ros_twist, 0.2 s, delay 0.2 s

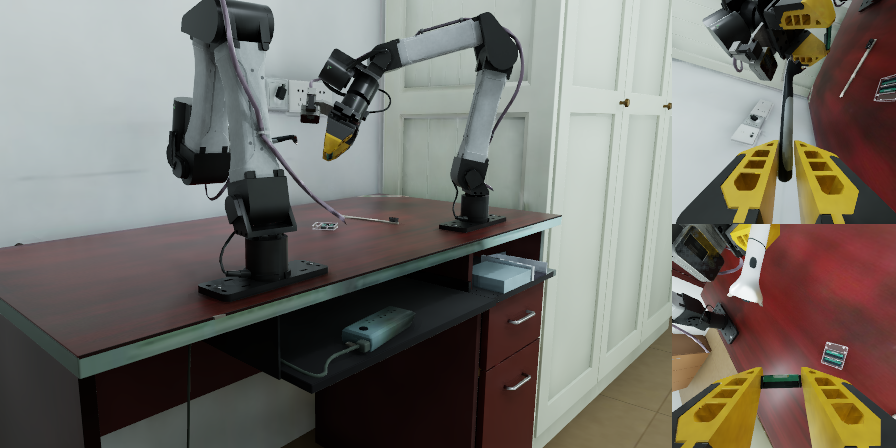R 191 -25 173, 5 62 -78, 67 -60 -44, 37. L 290 101 187, 13 -99 7, -26 -10 -96, 14. Camera -597 810 232, 66 -72 -18, -74 -68 0

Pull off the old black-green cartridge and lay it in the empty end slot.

right_twist: {linear: {x: 0.055, y: -0.020, z: -0.107}, angular: {x: -0.15, y: -0.53, z: -0.31}}
right_gripper: {position: 0.025}
left_twist: {linear: {x: -0.107, y: 0.061, z: -0.093}, angular: {x: 0.11, y: 1.70, z: 0.62}}
left_gripper: {position: 0.000}
